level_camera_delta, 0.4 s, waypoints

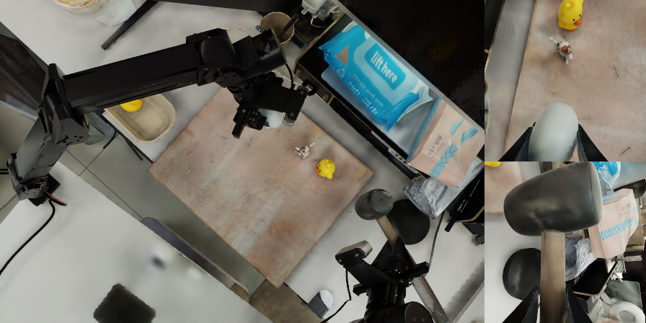R 289 875 1, 34 50 80, 51 -81 29, 20. L 56 885 258, 41 89 -20, -43 -1 -90, 37. Camera 1022, 0 98 18, 100 0 0

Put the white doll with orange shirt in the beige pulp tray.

R500500500500500500480 L344498551502445498463
